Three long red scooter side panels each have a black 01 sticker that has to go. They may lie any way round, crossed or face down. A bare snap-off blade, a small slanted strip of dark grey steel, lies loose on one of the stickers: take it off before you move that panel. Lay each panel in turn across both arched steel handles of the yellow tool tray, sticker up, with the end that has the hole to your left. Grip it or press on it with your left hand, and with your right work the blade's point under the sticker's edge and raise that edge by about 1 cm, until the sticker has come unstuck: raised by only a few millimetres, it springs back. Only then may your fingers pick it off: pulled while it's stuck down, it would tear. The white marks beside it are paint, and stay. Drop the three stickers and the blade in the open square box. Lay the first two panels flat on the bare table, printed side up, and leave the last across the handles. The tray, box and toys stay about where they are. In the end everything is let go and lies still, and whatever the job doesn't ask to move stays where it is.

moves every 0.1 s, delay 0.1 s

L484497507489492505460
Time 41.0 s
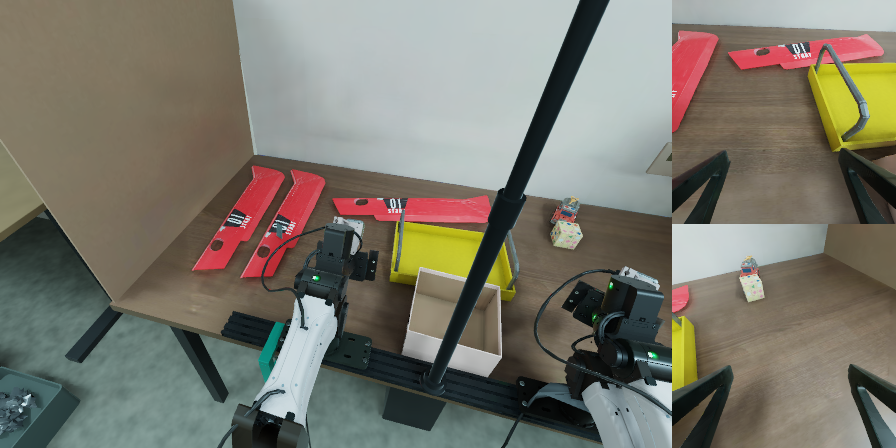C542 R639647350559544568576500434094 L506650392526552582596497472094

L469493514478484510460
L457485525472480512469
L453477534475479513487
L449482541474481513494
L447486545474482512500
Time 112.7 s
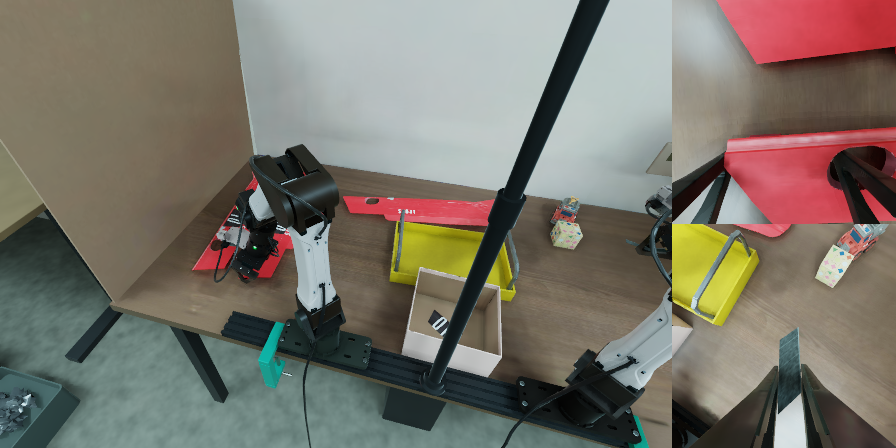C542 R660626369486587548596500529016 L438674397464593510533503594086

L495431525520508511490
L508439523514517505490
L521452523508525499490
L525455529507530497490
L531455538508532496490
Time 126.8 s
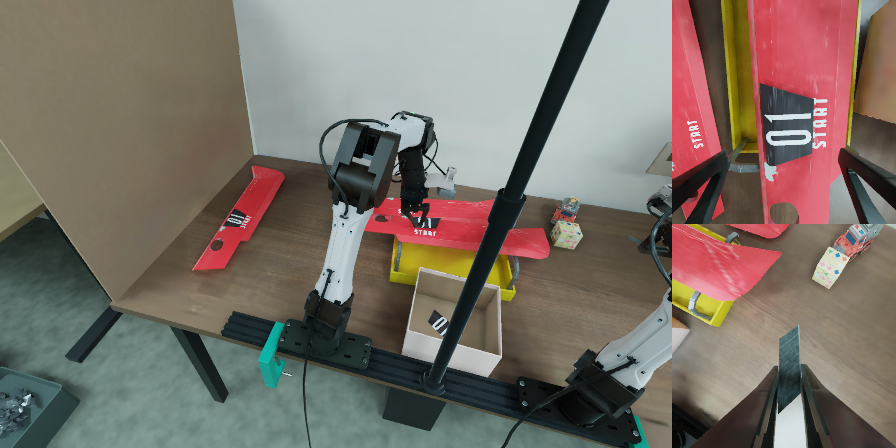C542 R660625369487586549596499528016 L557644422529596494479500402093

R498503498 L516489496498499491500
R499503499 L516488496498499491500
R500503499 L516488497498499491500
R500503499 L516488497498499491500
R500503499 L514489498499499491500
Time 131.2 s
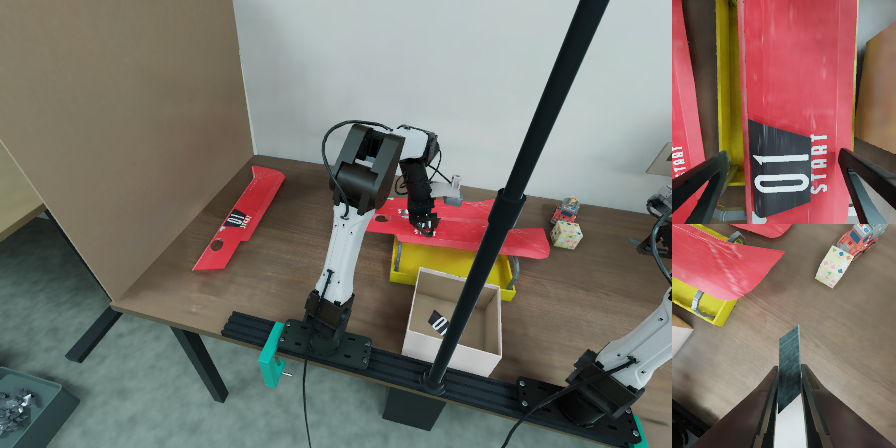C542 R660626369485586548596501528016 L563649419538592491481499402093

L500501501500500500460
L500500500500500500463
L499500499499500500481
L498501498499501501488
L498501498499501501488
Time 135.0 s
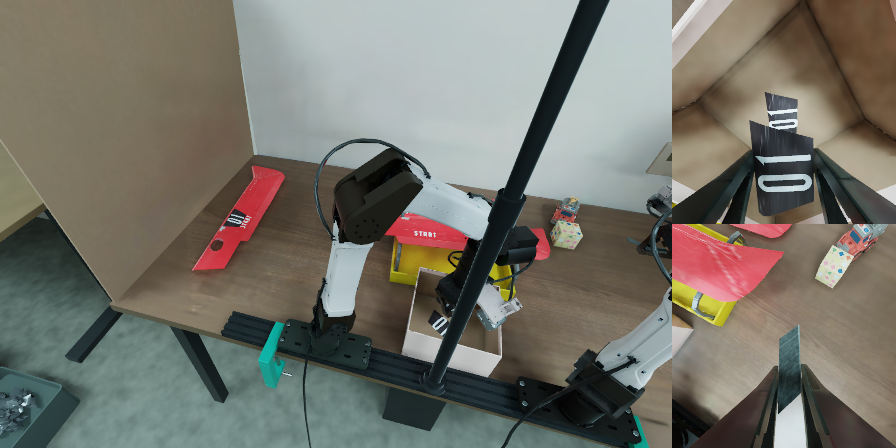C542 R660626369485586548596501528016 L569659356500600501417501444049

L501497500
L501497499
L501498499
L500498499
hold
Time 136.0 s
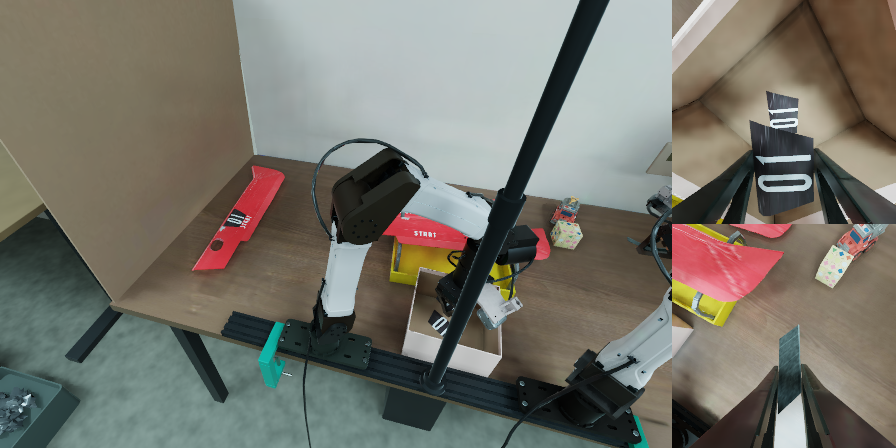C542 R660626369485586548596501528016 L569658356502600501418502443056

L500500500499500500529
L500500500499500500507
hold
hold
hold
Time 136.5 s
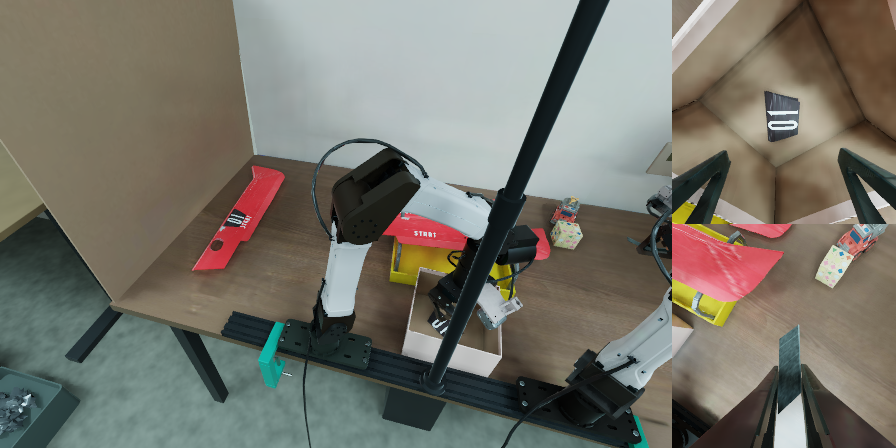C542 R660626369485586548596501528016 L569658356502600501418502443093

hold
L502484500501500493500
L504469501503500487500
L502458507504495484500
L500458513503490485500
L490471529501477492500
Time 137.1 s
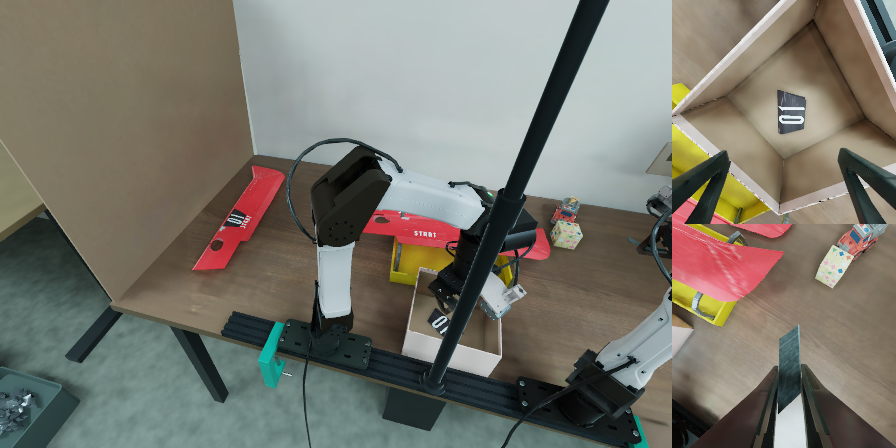C542 R660626369485586548596501528016 L569646357518598504420517442093

L483480541498466498500
L480484548497458500500
L482483549498456498500
L482483549499455497500
L480483549499454497500
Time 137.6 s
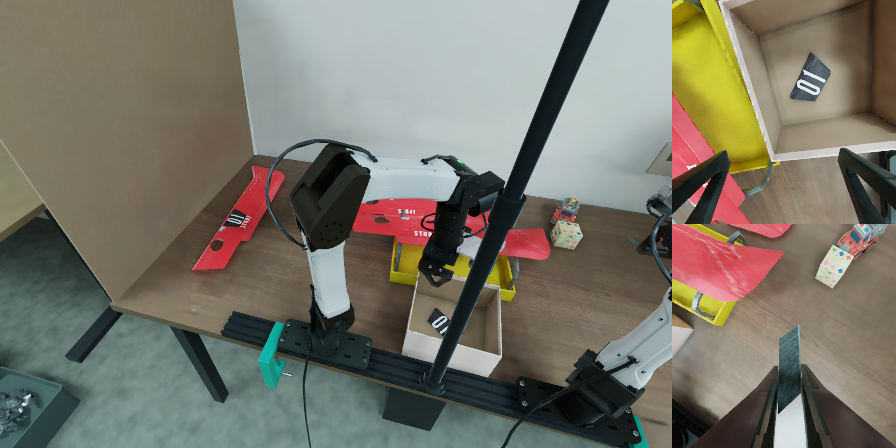C542 R660626369485586548596501528016 L559641377515599509458514410093

L478484549499454497500
L476486549499453498500
L474490547498454498500
L473493546498454499500
L470496544497454499500
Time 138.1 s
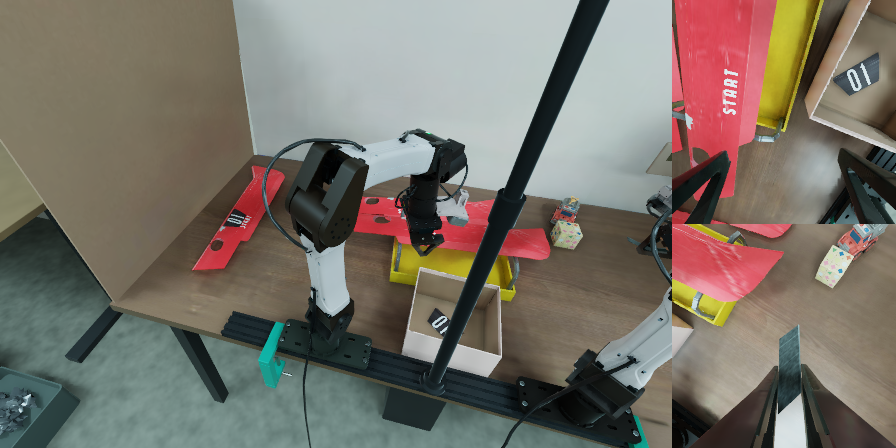C542 R660626369485586548596501528016 L547636395512598513511512401093

L469496543497453498500
L466495542497453497500
L465495541497453496500
L464494540498454495500
L464493539499454494500
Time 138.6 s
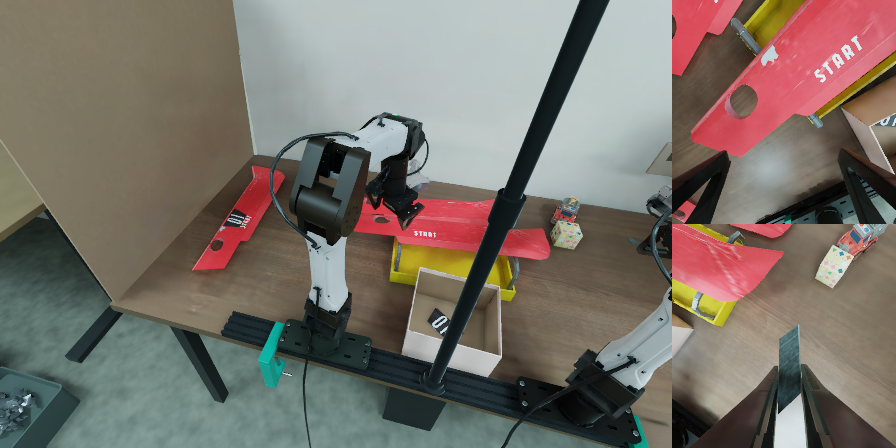C542 R660626369485586548596501528016 L529635413506599516570507429093

L463494538500455494500
L462496539501456493500
L476511531501468495500
L490525525501480497500
L499531513498490499500
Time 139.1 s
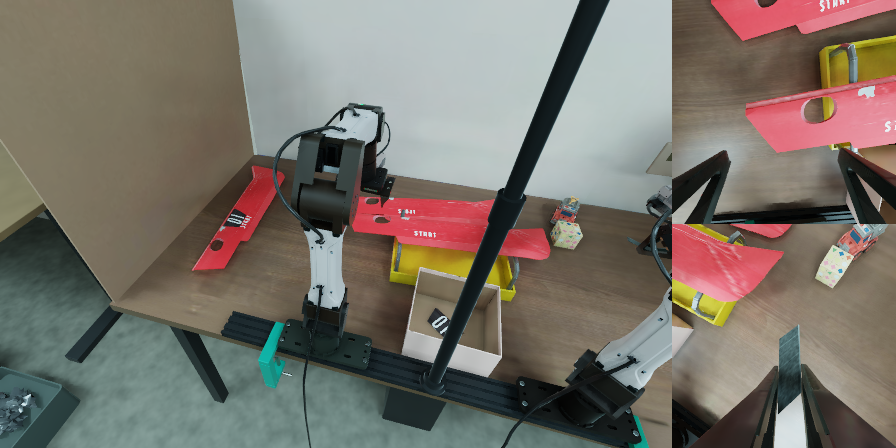C542 R660626369485586548596501528016 L515634425506597522594502467093

L499535504495494500500
L498527502496496501500
L498521502497497501500
L498515502497498501500
L498513501497498501500
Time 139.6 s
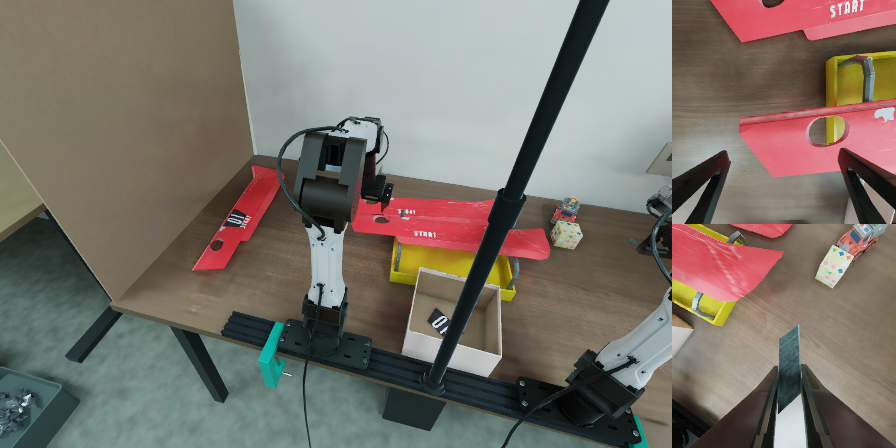C542 R660626369485586548596501528016 L515642427506597522596500471093

L497511501497498501500
L497510501497498501500
L497510501497498501500
L497510502497498501500
L497508501498498501500
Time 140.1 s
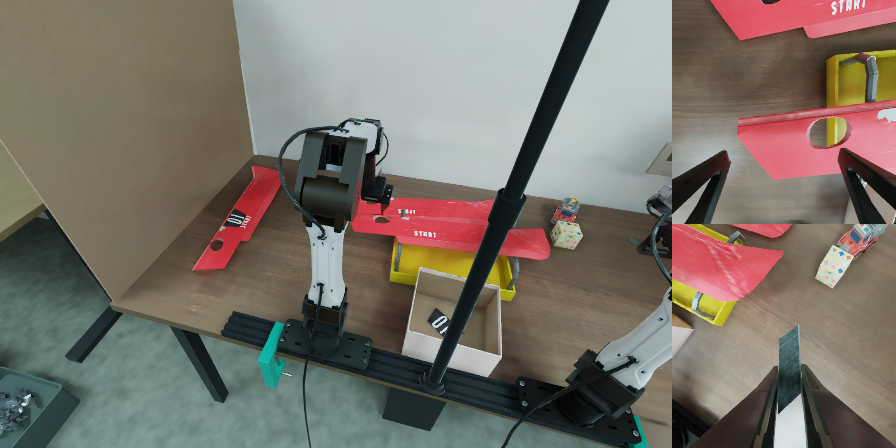C542 R660626369485586548596501528016 L515644427506598520596500472093

L498504501
L499502500
L499501501
hold
hold
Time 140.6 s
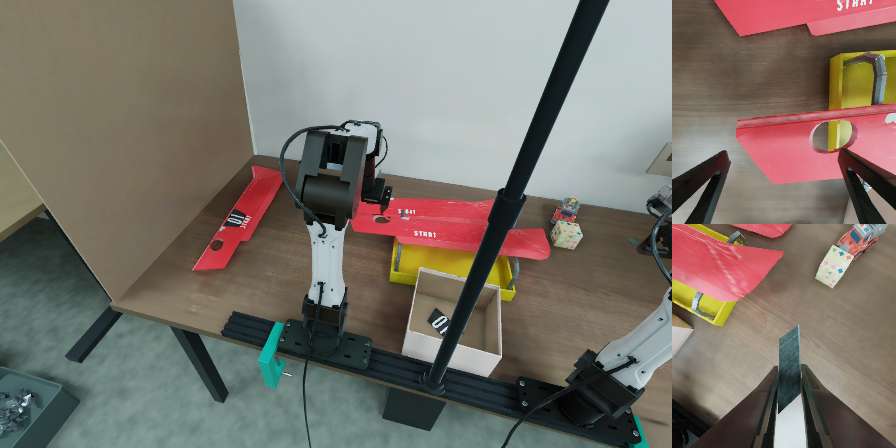C542 R660626369485586548596501528016 L515645428506598519596500473093

L496507500501498501500
L493513500502497502500
L493517499501497502500
L495516501
L498515503
L499518503
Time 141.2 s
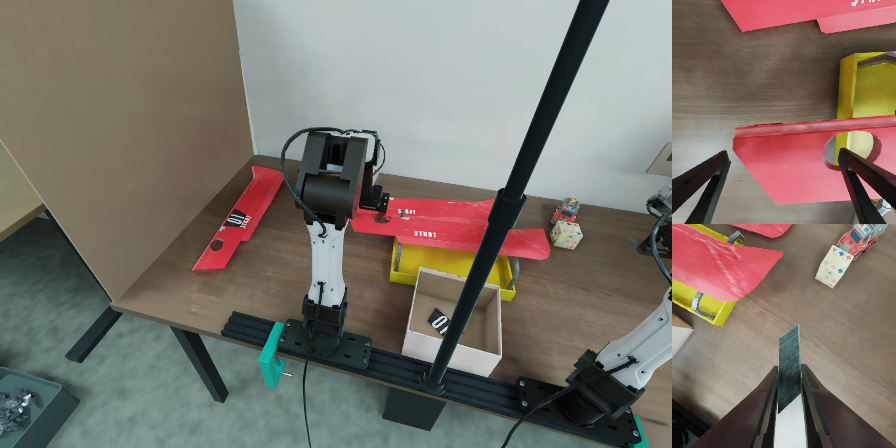C542 R660626369485586548596501528016 L514651428505598522597501476093

L499513501
L499506499
L498502498
L498502498
L498502498
L499502498
L499502498
L498502498
L499502498
L499502498
L499502498
L499502498
L499501498
L499501498
L498501498
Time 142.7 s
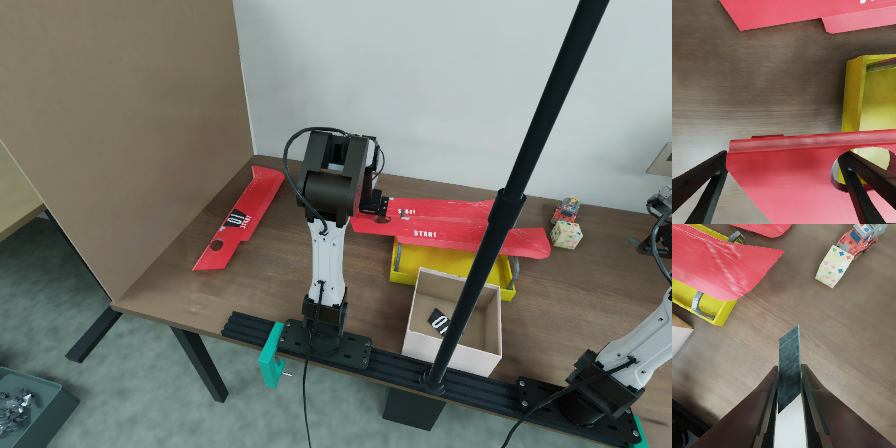C542 R660626369485586548596501528016 L514654429505597522597501476093

L498501498
hold
hold
L499499500500501500460
L500499500500501500460
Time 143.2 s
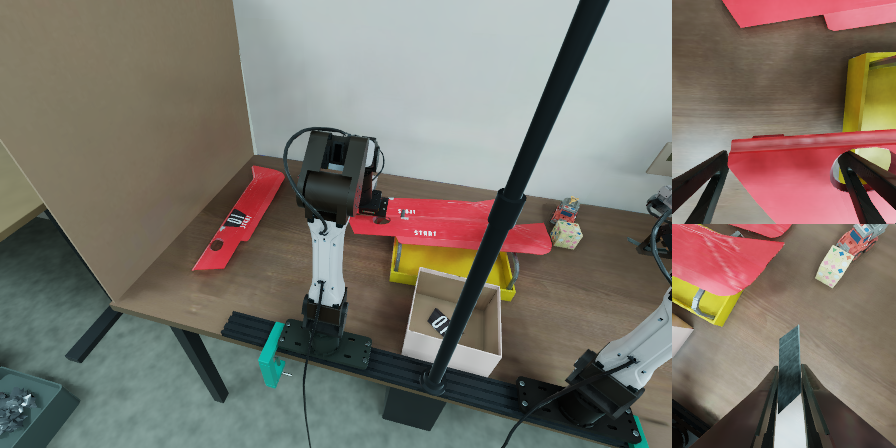C542 R660626369485586548596501528016 L514655429504598521597501476090

L499499501500501501460
L499499502500500501460
L499499502501500500460
L499499502
L500499501
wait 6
L499479501507500498490
L499460501513500496490
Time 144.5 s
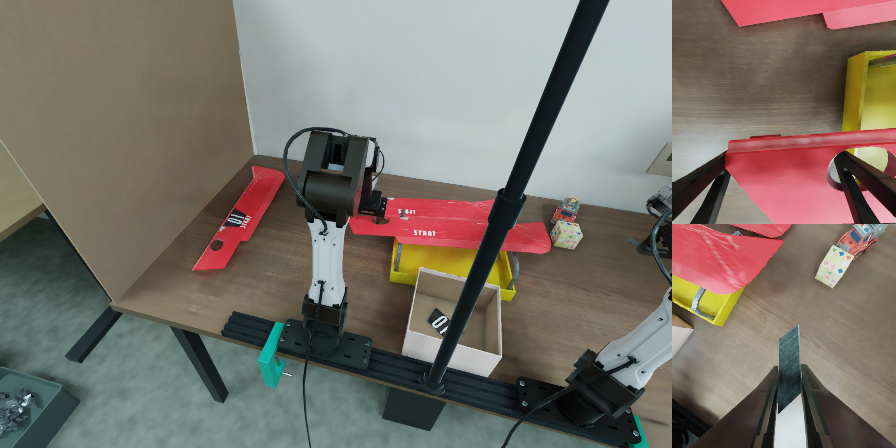C542 R660626369485586548596501528016 L514655428504598521597501476086

L498442502519499493490
L501428506523499488490
L488444500518488486490
L473467491511479487490
L463490485504472487490
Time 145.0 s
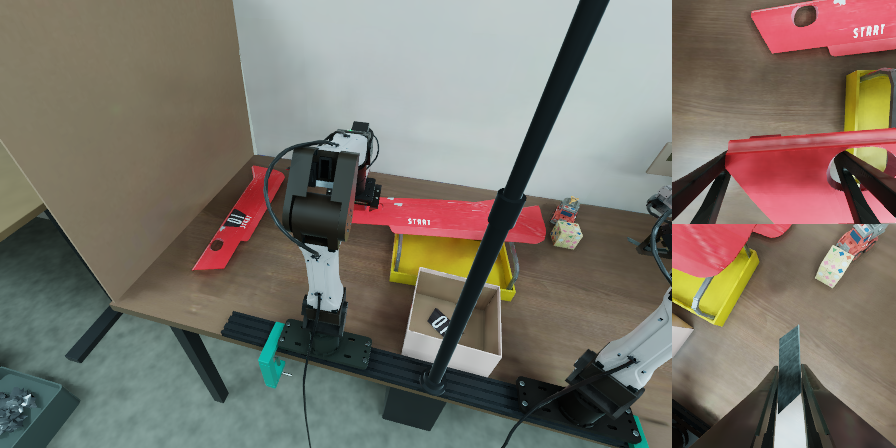C542 R660626369485586548596501528016 L506640426501592538598506484086

L460498485502469487490
L461497486504467487490
L463494487506467487490
L465493488507466488490
L466493489508466489490
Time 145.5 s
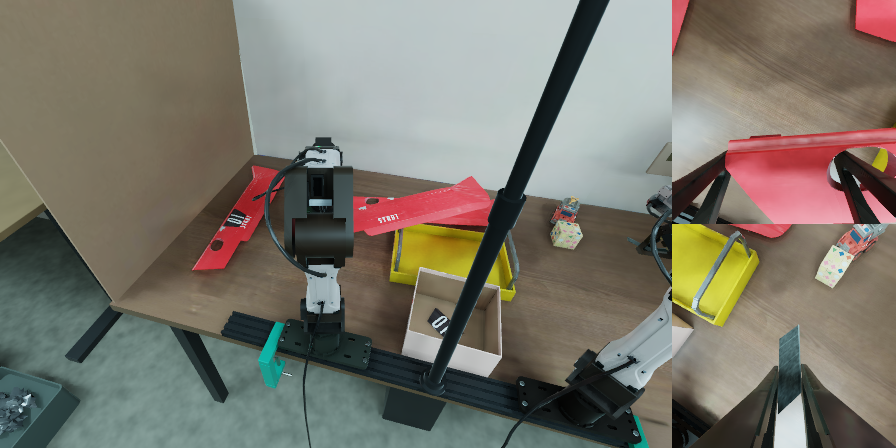C542 R660626369485586548596501528016 L483647414489595531597502526086

L465496488508466490490
L464498488509466492490
L463500490509466495490
L463501492509466497490
L463503497509466499490
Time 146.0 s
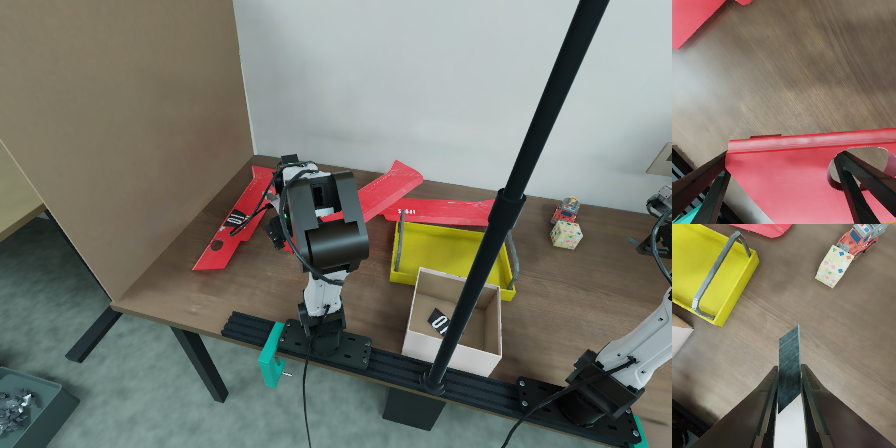C542 R660626369485586548596501528016 L464654400478596519573503569086

L463505501509465500490
L465514505507467501490
L467522506506468501490
L478529508506477500490
L488533510506485500490
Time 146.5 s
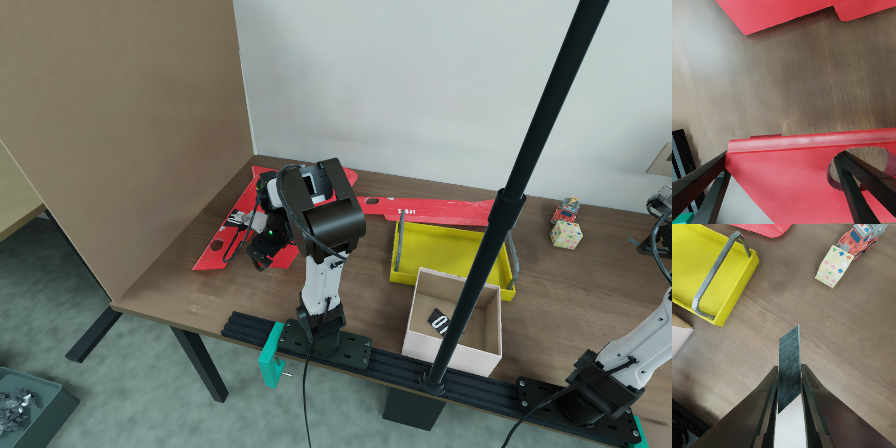C542 R660626369485586548596501528016 L450666395467594507541508591086

L496519512507492499490
L499503514508495498490
L498492517509496499490
L498491517509496499490
L498491517509497499490
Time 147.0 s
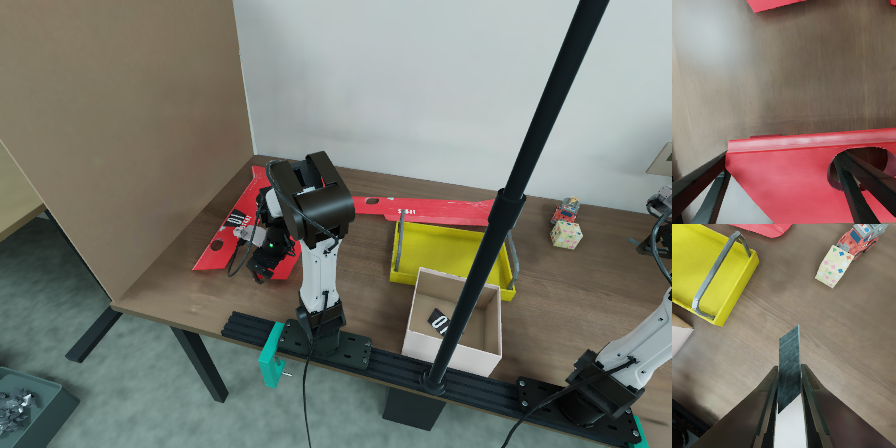C542 R660626369485586548596501528016 L450672394467594504537509593086

L498491517509497499490
L499491517508498499490
L499492515507499499490
L499492514506500499490
L498492512505501500490
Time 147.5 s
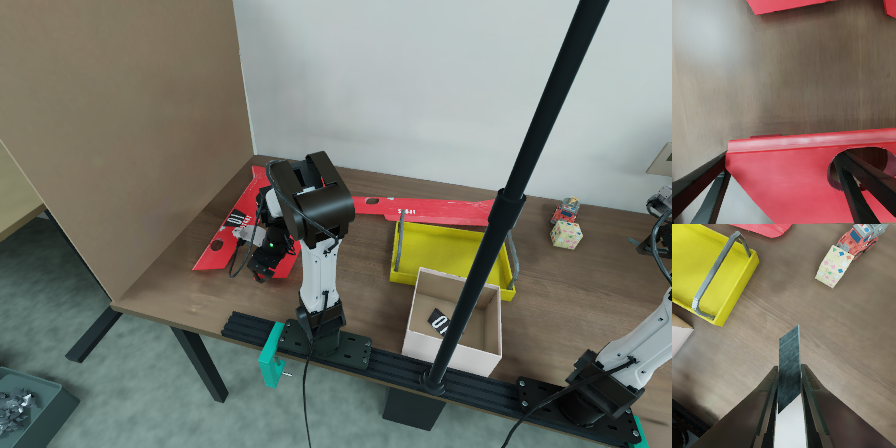C542 R660626369485586548596501528016 L450672395467594506534506594086

L498493509504501500490
L499495504
L499497502
L498497502
L498497501
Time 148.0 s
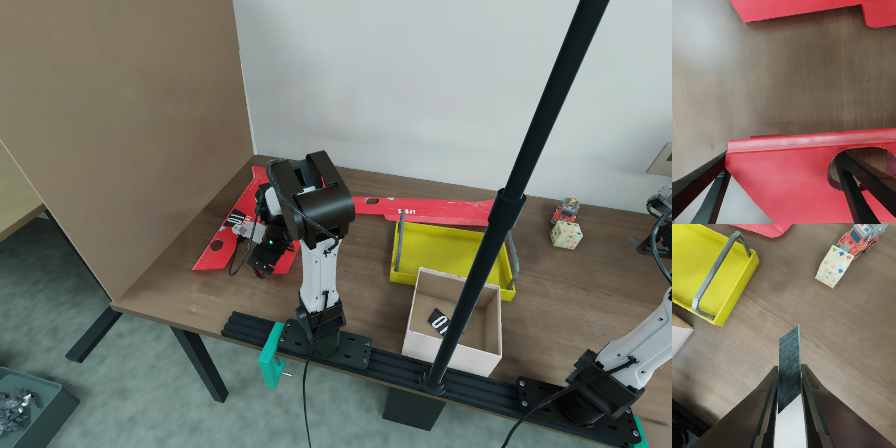C542 R660626369485586548596501528016 L450671397468594510534502594086

L499498500
L499499500
hold
hold
hold
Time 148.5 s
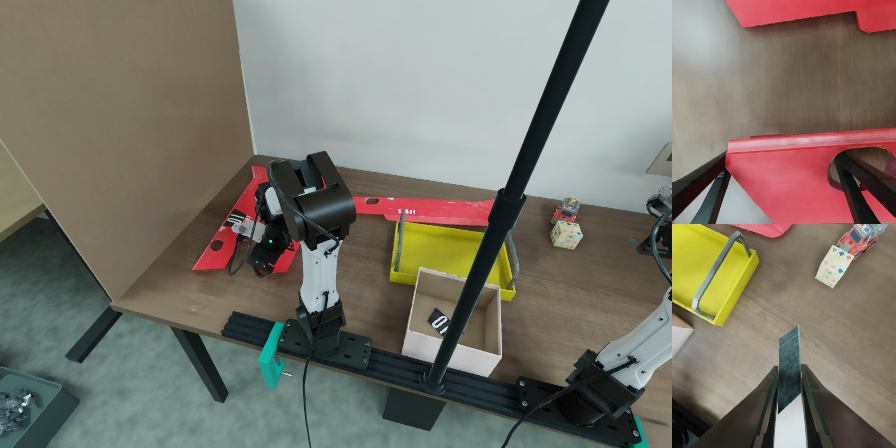C542 R660626369485586548596501528016 L450670398467594511534501594086

hold
L500508499498500500490
L499516499496500501490
L501522497495499500490
L503526492493499499490
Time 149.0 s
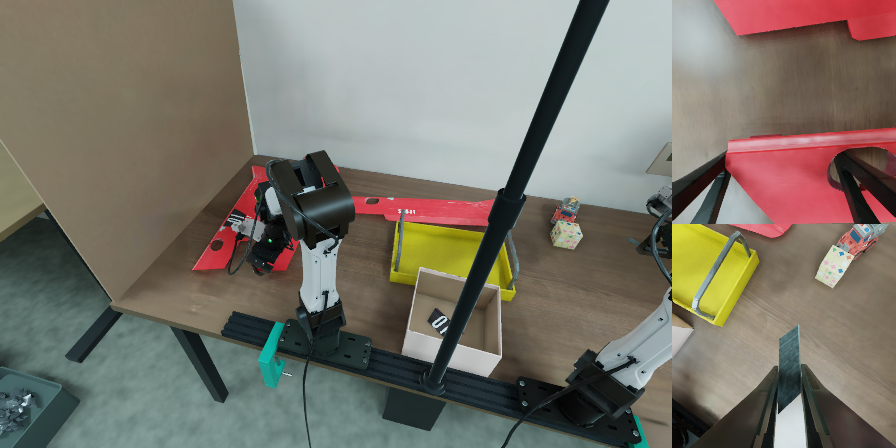C542 R660626369485586548596501528016 L449671400466593513535500594086

L504525490493499499490
L505524489494499499490
L506522486493499499490
L508519484493499499490
L508517484493499498490
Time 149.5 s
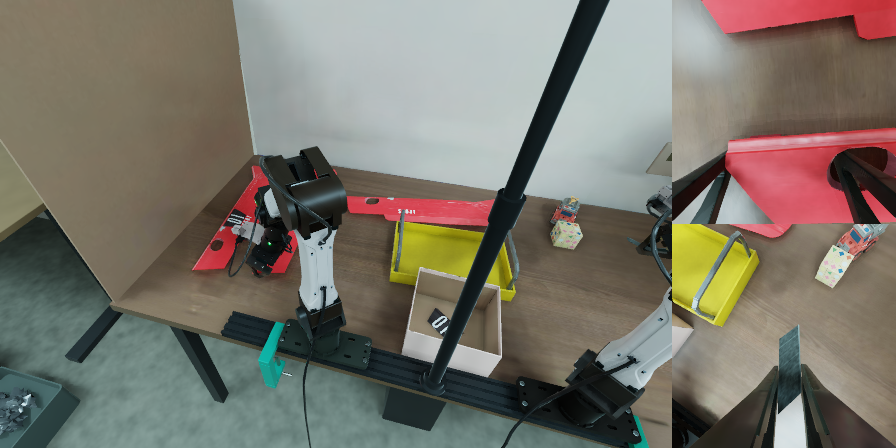C542 R660626369485586548596501528016 L447675401465593512534501594086

L508515485494499498490
L508515486494499498490
L508515485494499498490
L507512488495500499490
L505508492496500499490
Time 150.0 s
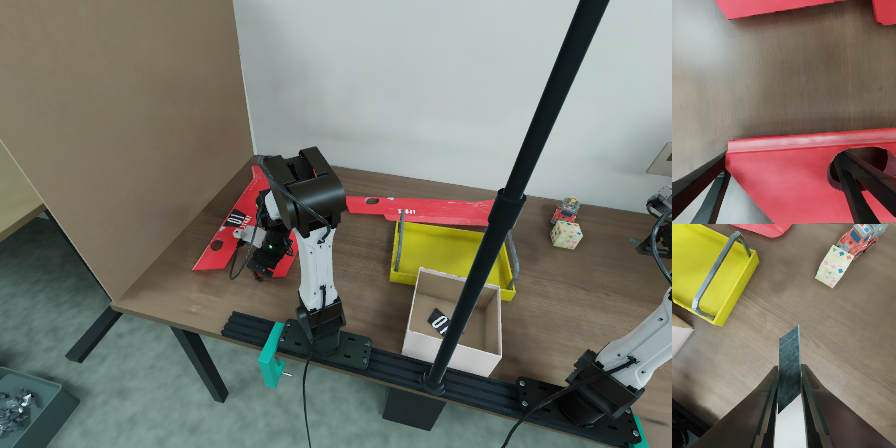C542 R660626369485586548596501528016 L448677399466593510534503594086

L505508492496500499490
L505507492497500498490
L505508492497500498490
L505507492497500498490
L505507492497500498514
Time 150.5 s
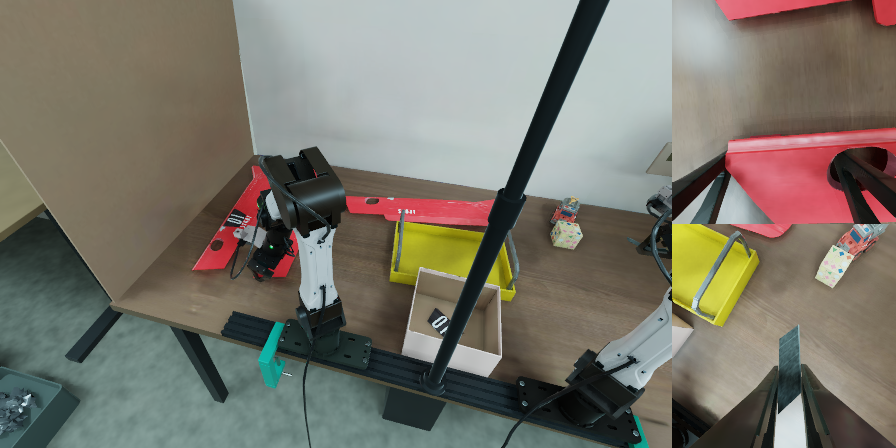C542 R660626369485586548596501528016 L448677399465593509534503594086

L505507492497500498508
L505507492497500498507
L504506494497501498500
L504506494497501498500
L504506494497502498500
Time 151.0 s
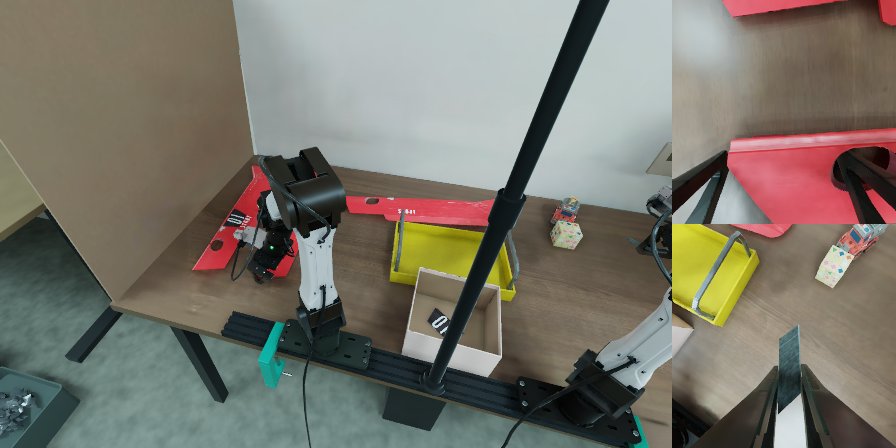C542 R660626369485586548596501528016 L448677399465593509532503595093

L504498497499502499500
L503490500502502501500
L501478503506502503500
L500467507509502505500
L497456511513502507500
L496451511514502508500
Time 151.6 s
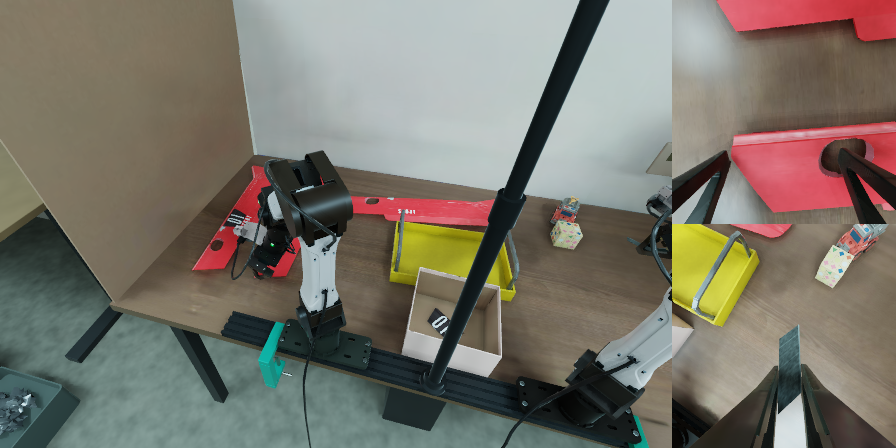C542 R660626369485586548596501528016 L448672400462591516533497594093

L478456508507500505500
L461464506499498501500
L441469507494498499500
L432472508491500498500
L430476505490503497500
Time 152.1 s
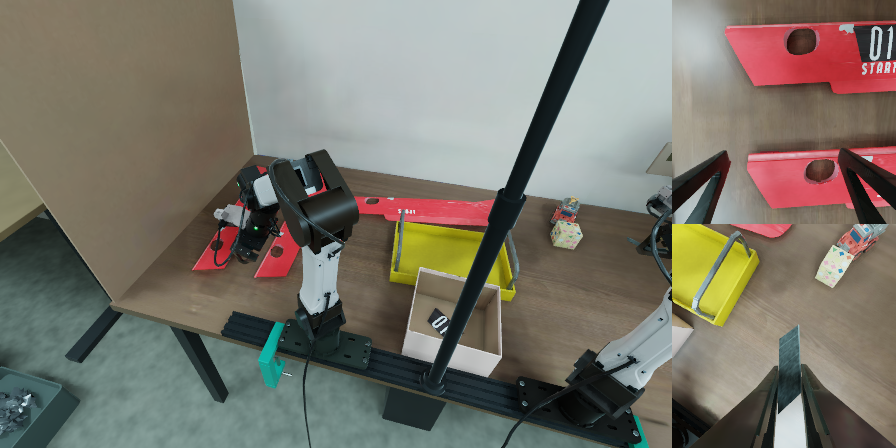C542 R660626369485586548596501528016 L434658402462591513525496597093

L429478505491505496500
L442495504495506498500
L454511505497506499500
L473522503498506500500
L480521504499505501500
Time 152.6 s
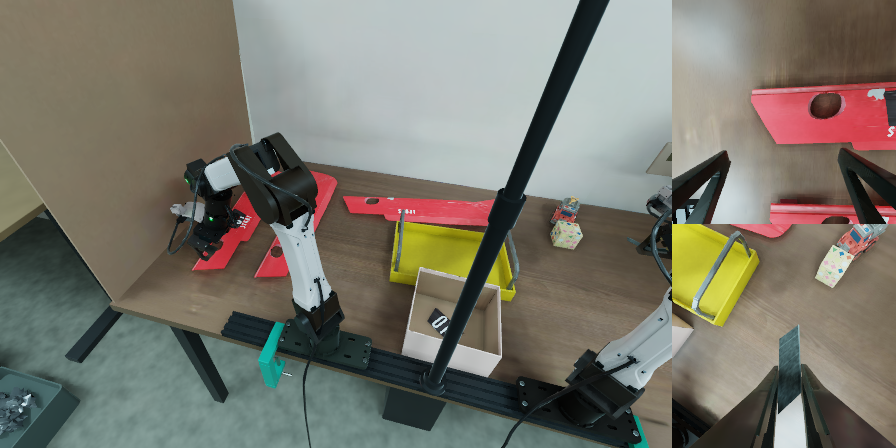C542 R660626369485586548596501528016 L414660403467594506525503597093

L486514503500504502500
L490514499499503501500
L493514496498503500500
L495514494498503499500
L496509494498502499500
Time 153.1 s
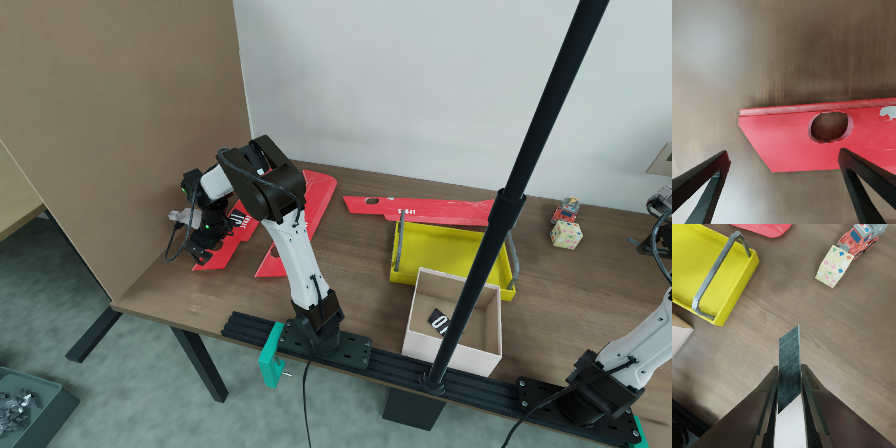C542 R660626369485586548596501528016 L410667405466594508527502596093

L497504495498502499500
L497501495
L497501496
L497501496
L497501495
L497500496
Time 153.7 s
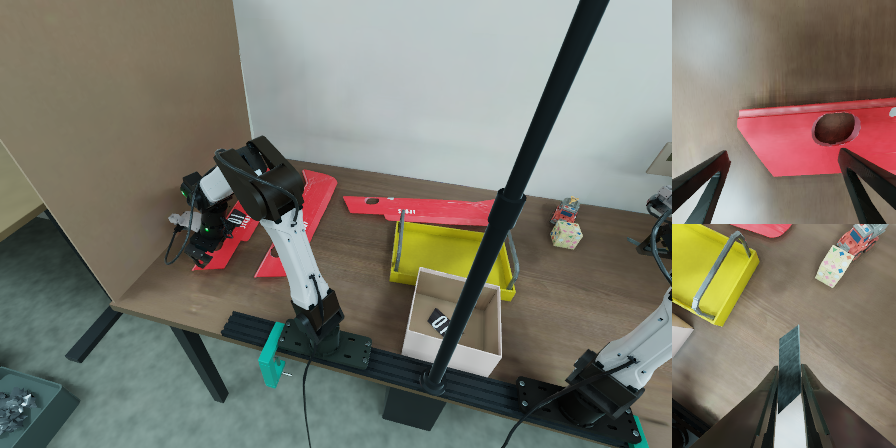C542 R660626369485586548596501528016 L409669404467594507528502596093

L498499498
hold
hold
L499498501
L499498501
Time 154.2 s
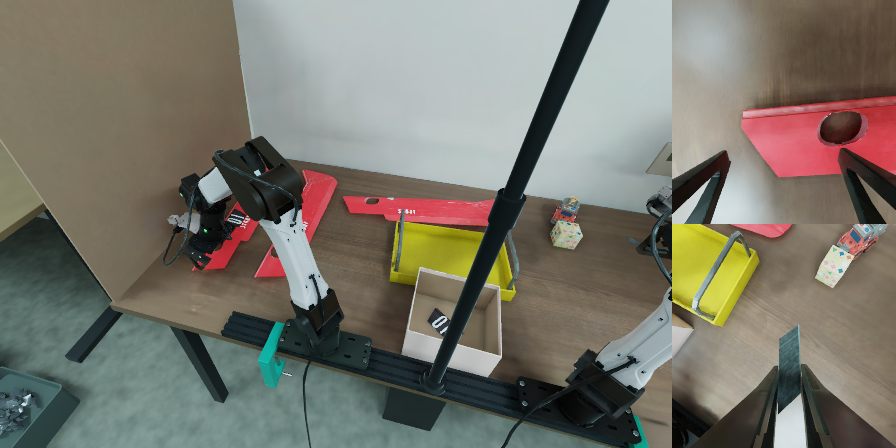C542 R660626369485586548596501528016 L409669404467594507529504596093

L498498501
L498498501
L498498501
L498498501
L498498501
L499498501
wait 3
L495504502500499501500
L490509503
L489515502
L489518502
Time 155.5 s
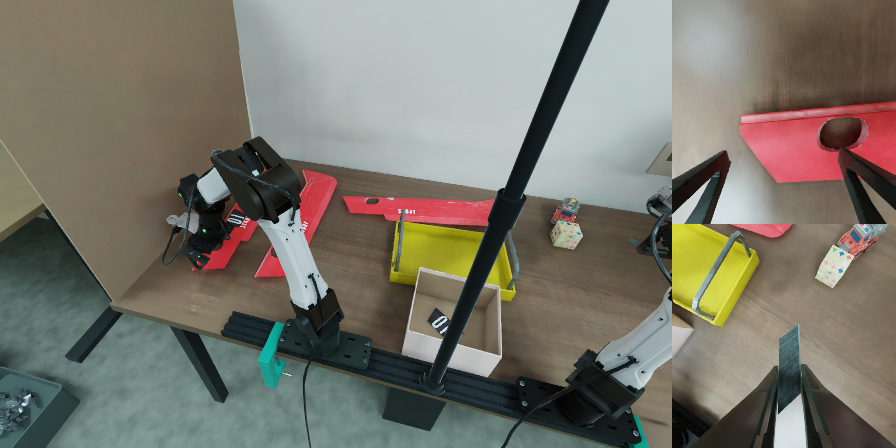C542 R660626369485586548596501528016 L408670404467594506529504596093

L491518502
L491518502
L494511501
L496505501
L498502501
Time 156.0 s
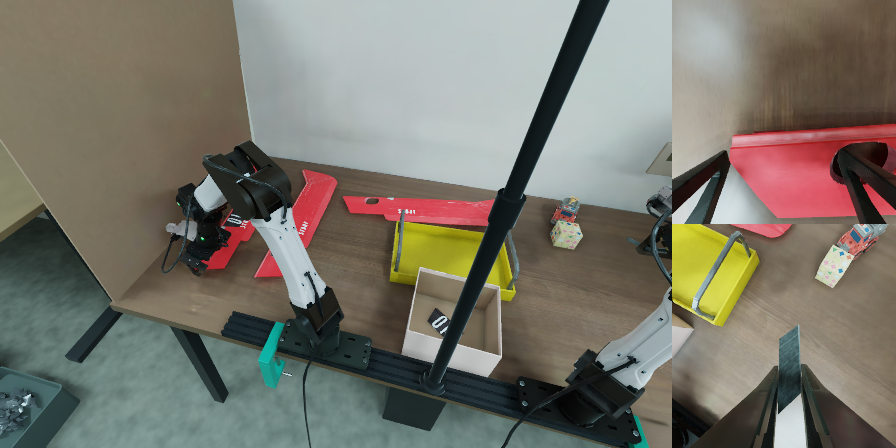C542 R660626369485586548596501528016 L405677405467594506528504596093

L498502501
L498502501
L498502501
hold
hold
L500500499500499500460
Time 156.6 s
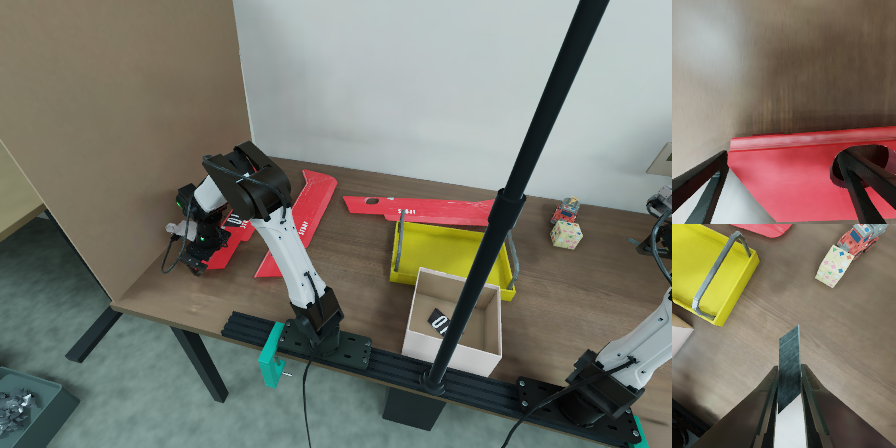C542 R660626369485586548596501528016 L404677405467594507528503596093

L500500499500499500460
L500500499499499500460
L501500499499499500460
L501500499499499500460
hold
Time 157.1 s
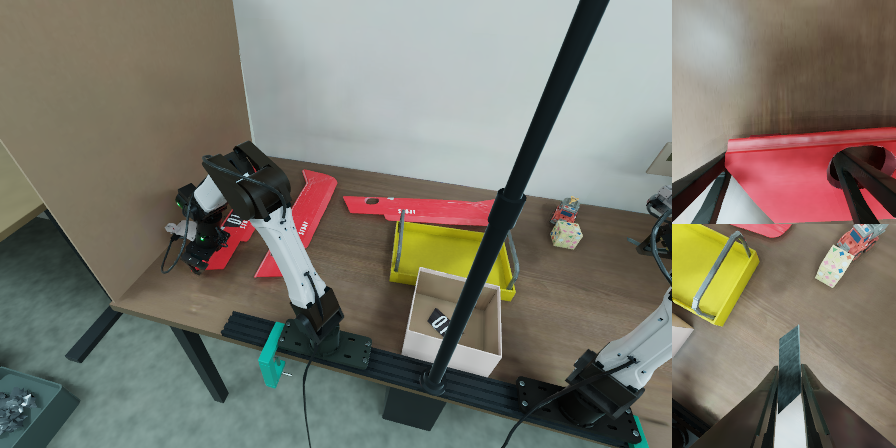C542 R660626369485586548596501528016 L404677405466594507528503596086

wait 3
L497481501503499504490
L493463504506499508490
L492445507509500512490
L490429511512501514490
L507439519512510506490
L524457523508519497490
L538474528504527490490
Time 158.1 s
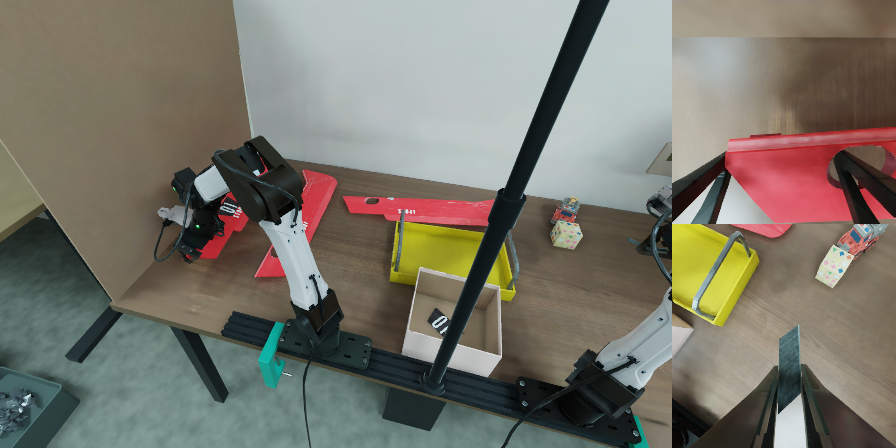C542 R660626369485586548596501528016 L404663404460591508530505595086

L547479534504532487490
L552476536505534487490
L554475536506534487490
L560472535507534487490
L565469535507533487490
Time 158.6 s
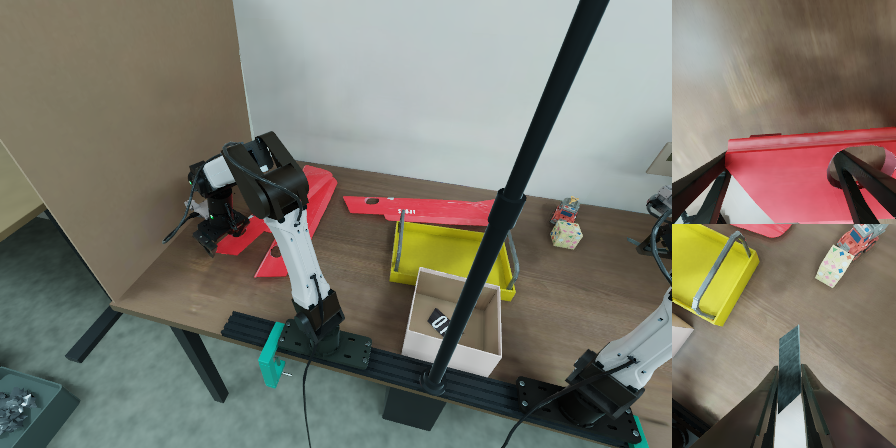C542 R660626369485586548596501528016 L421663409482598506559506580085

L569466534508532488490
L571464534509530490490
L572464532510528491490
L574464530511526492490
L575465529511525493490
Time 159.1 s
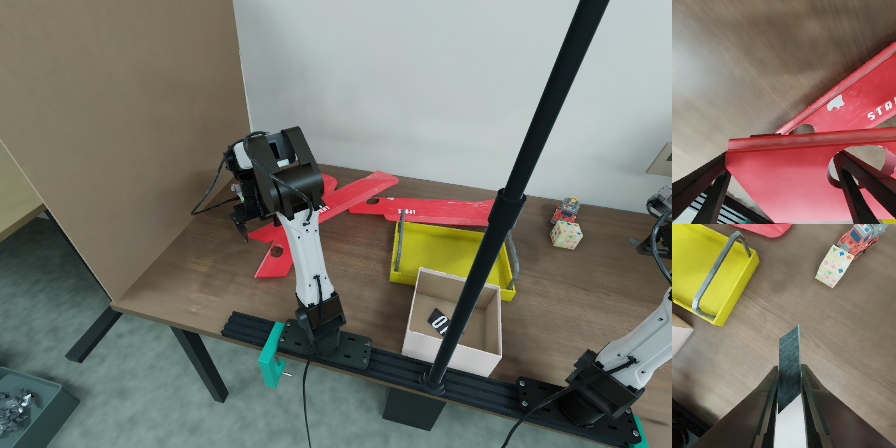C542 R660626369485586548596501528016 L449657418497600503587501550085

L576466527511524493490
L577467525512524494490
L577467523512524494490
L577466520512524494490
L577466518512524494490
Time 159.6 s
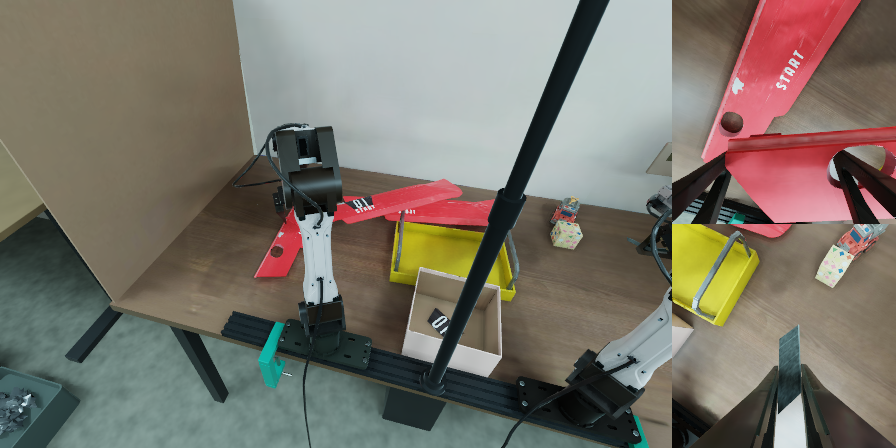C542 R660626369485586548596501528016 L474651426498600507598500522085

L577466515512526494490
L578466511511527494490
L576470508511529496490
L574475505511530496490
R490484513501496494490 L551497502508522497490
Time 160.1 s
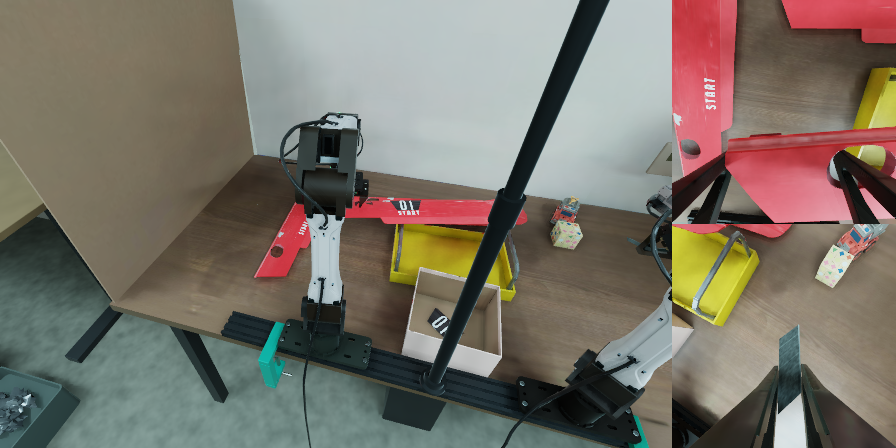C542 R660626369485586548596501528016 L504644431500599513599502486085

R480468527502492489490 L531516503507514497490
R463459532506486485490 L515516499504506496490
R452457528509484484490 L507511491499504496490
R443473521507481488490 L510502493500504495490
R441487520504479492490 L512500495500504494490
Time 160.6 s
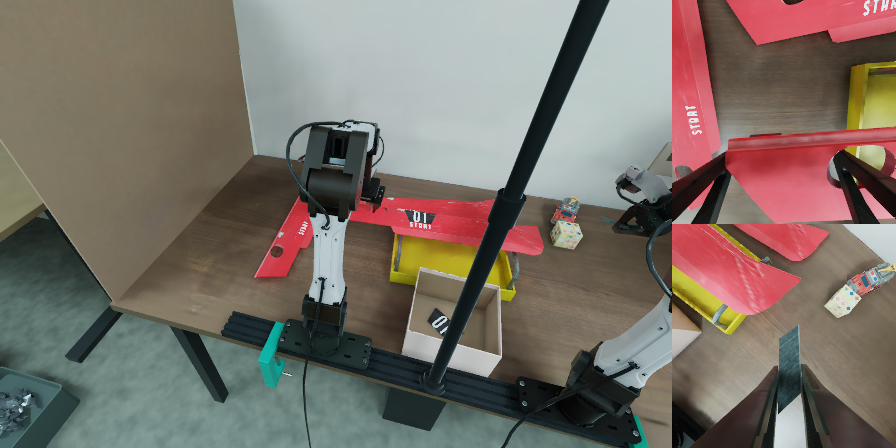C542 R645617378485586549588489547016 L511648433499598520596506473085

R441504520500478495490 L512500495500503493490
R440514519498478496490 L512500494500503493490
R439520517496479496490 L512499494500503493490
R440524517494479496490 L510496496500503494490
R441529517493479496490 L508493498501502495490
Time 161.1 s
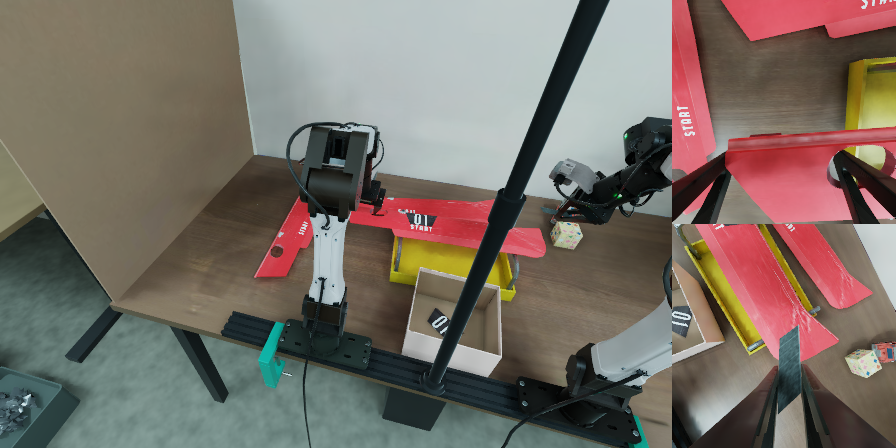C542 R618618387474587542564483575016 L513649432502598518596504472085

R442531518492479495490 L505493500502501497490
R464521511495488496490 L503495500
R486509507498495497490 L501498500
R500498506502501498490
R502497506503502498490
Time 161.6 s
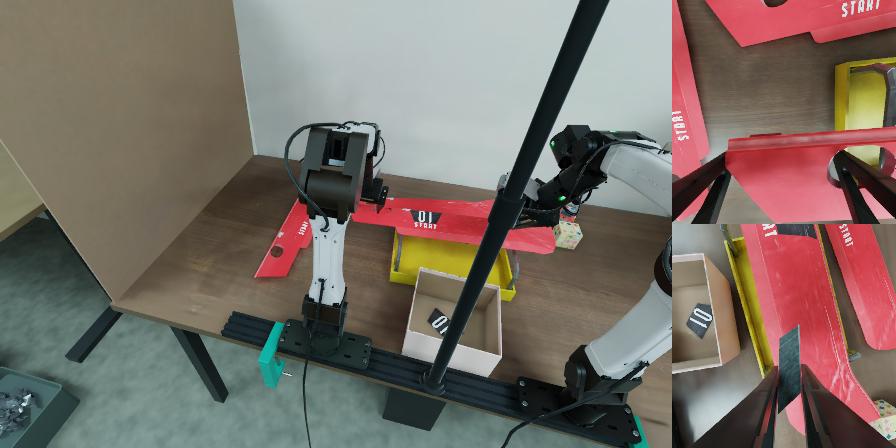C542 R600627391468591527545489589016 L515647432506598520595501470085

R502497506502501498490
R502497505
R501497504
R500497504
R499497503
